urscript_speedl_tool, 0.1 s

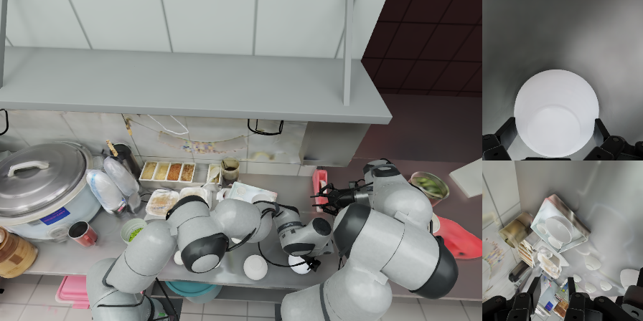R 338 909 553, -79 57 24, 17 57 -80, 35. L 289 1121 366, -1 100 -1, 70 0 -72, 88. Camera 1144, 1 76 65, 100 -2 0

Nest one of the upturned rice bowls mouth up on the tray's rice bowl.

speedl(in_tool([0.000, 0.000, 0.000, 0.00, 0.00, 0.00]), a=5) # right
rq_move(155) # right
speedl(in_tool([0.000, 0.000, 0.000, 0.02, 0.02, 0.00]), a=5) # left
rq_move(0) # left
